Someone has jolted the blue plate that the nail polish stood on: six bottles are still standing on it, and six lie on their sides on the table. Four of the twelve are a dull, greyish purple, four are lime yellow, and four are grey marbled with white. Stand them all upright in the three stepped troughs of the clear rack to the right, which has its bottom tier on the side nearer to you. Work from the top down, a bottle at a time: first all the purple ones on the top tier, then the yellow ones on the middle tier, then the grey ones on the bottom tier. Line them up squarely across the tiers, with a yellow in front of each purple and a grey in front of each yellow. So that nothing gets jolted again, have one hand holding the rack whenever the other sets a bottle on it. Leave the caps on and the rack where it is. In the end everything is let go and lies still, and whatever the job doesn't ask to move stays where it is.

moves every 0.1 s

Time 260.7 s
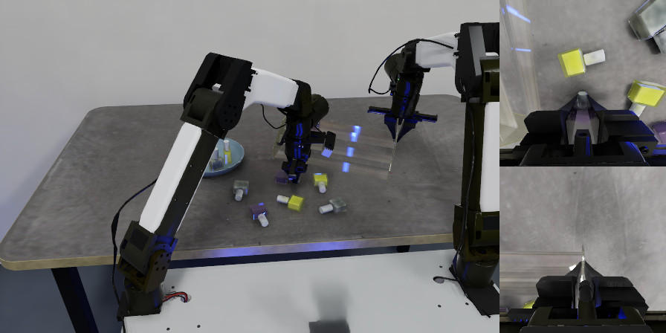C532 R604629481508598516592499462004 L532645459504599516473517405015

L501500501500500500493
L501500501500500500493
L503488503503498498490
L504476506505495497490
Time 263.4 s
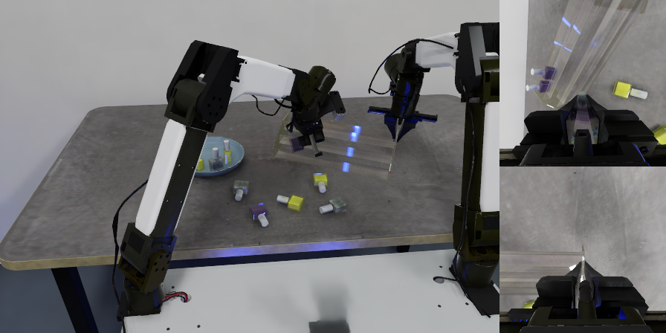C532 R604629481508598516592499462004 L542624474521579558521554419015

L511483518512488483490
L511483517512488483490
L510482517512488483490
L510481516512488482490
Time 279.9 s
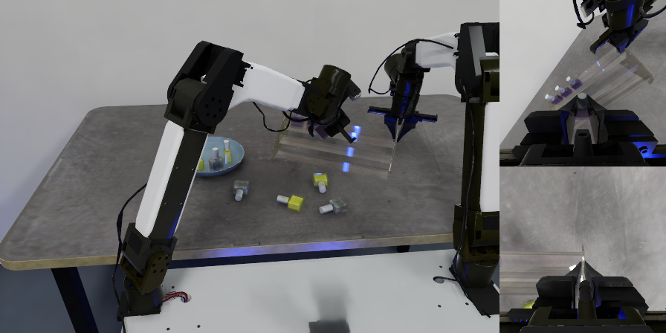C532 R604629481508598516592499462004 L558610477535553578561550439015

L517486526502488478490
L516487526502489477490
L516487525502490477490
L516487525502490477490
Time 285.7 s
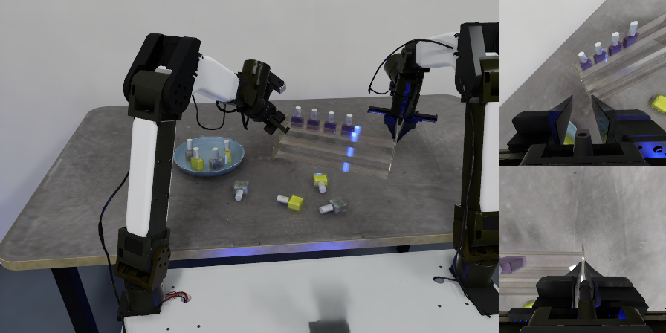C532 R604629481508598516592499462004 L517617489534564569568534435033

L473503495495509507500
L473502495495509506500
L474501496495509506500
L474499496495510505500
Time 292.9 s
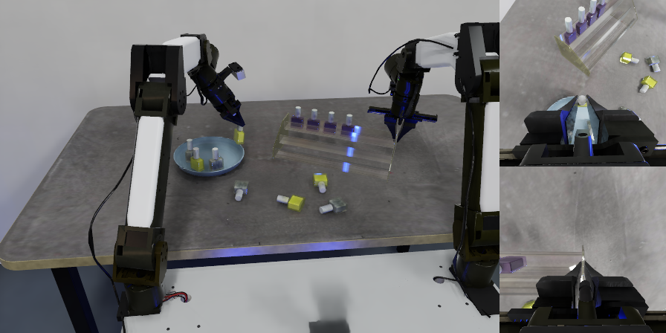C532 R604629481508598516592499462004 L499618488552584517534499406015

L525486511501482506490
L527486512502480505490
L527487512503479503490
L526489513504478501490
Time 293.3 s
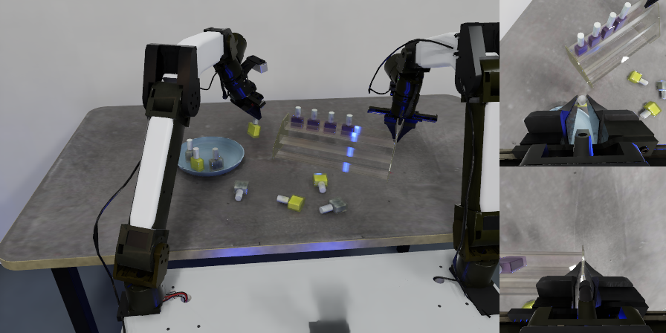C532 R604629481508598516592499462004 L510615492541587529555502416015

L526488514505478500490
L527487514506478498490
L527489514506479497490
L527492515506479495490
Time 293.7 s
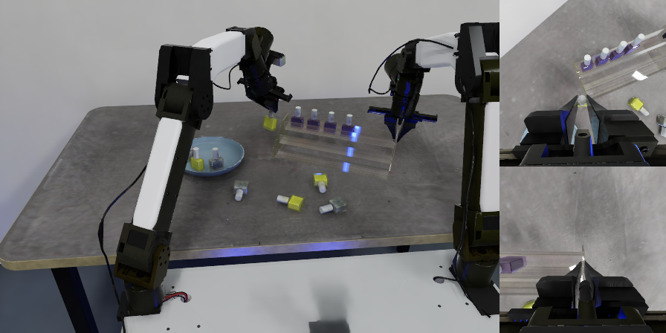C532 R604629481508598516592499462004 L521611496533584543574505433015

L527492515507479494490
L525494514507480493490
L524496514508482493490
L519502513507485494490
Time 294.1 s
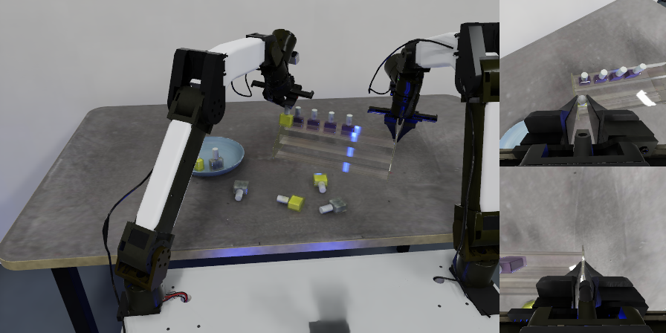C532 R604629481508598516592499462004 L531611500528579555587503451015

L515507511506487494490
L509515508504491496490
L505518507504495498490
L502516506503497499490
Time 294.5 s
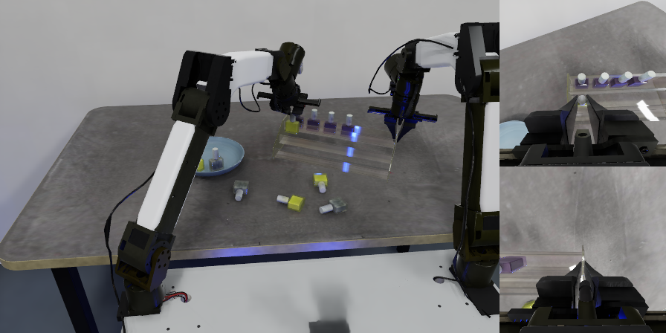C532 R604629481508598516592499462004 L534618501526576559591501459015

L502512506503498499490
L502508505503498499490
L502507504503498500490
L502506504503498500490
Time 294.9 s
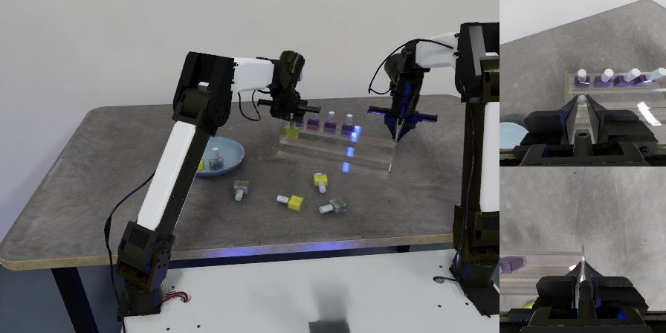C532 R604629481508598516592499462004 L534622502526576560592500460015

L502505504503499500490
L501505504
L501505503
L500504503
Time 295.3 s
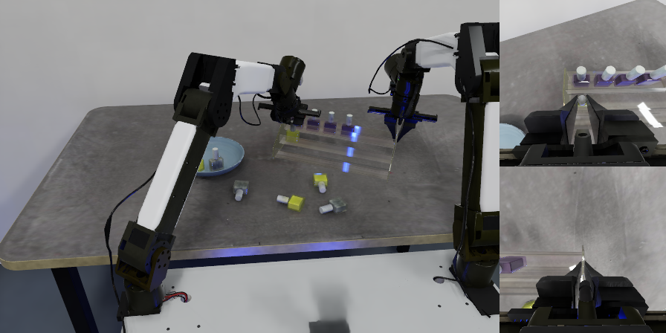C532 R604629481508598516592499462004 L535624502526575560592500460015

L500502503
L500501503
L500500502
L499501502
L499501502
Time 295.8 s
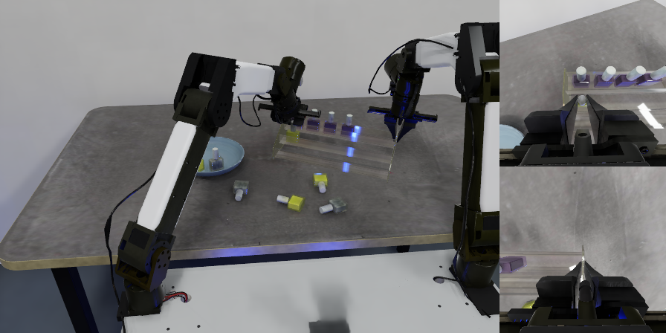C532 R604629481508598516592499462004 L535624502526575561592500460015

L500500502
hold
hold
hold
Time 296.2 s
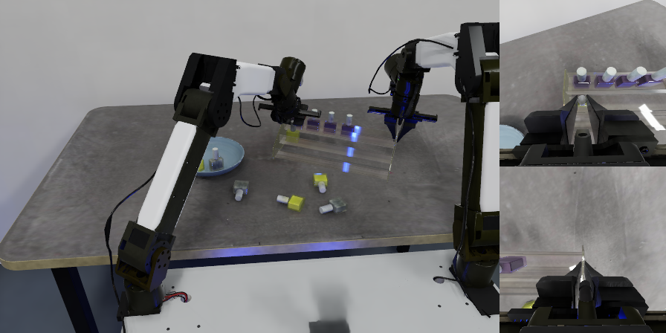C532 R604629481508598516592499462004 L535624502526574562592501461015

hold
hold
hold
L500500500500500500519
L500500500500500500519
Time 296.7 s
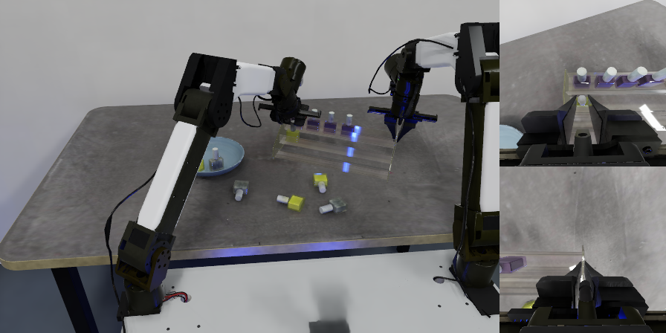C532 R604629481508598516592499462004 L535625503525574562592501461026

L500500500500500500514
hold
hold
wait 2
L496487495
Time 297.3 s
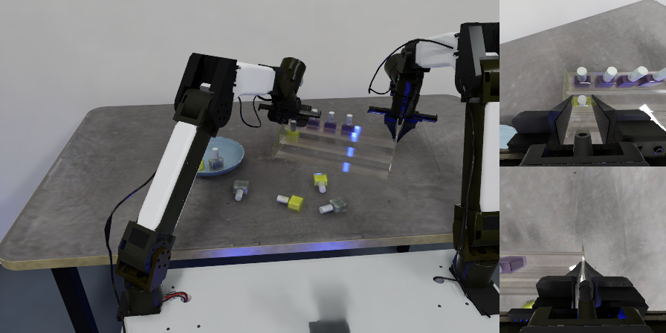C532 R604629481508598516592499462004 L535625503525574562592501461034

L492475489
L484475487499502500500
L478484487499503500500
L472498487497504501500
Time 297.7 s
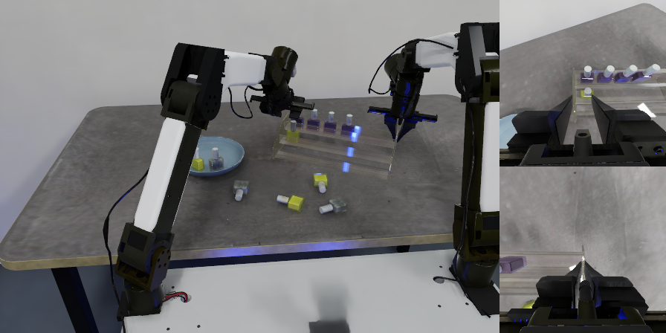C532 R604629481508598516592499462004 L528618498525575561592502460034

L473500487498505501500
L475497488499506500500
L475496489499505500500
L474498490499505499500
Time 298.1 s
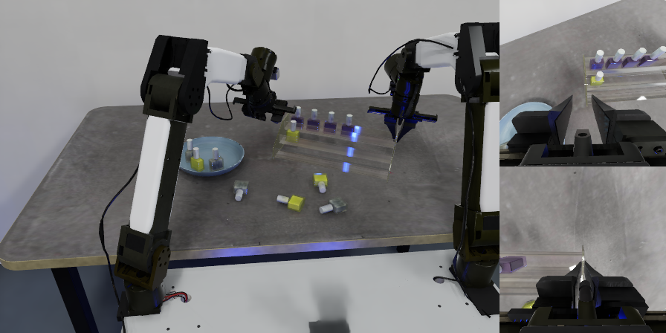C532 R604629481508598516592499462004 L517618493527577557590501456034

L474499489500505499500
L475499489500506499500
L476498489500506499500
L476499489500506499500
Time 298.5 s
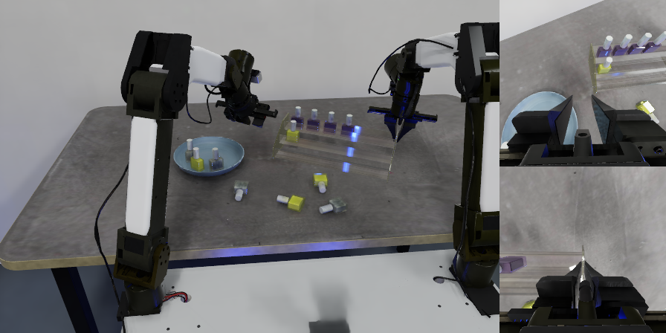C532 R604629481508598516592499462004 L508619489530578555588500452034

L475500489500506499500
L475499489501506499500
L475499489501506498500
L476499489501506498500
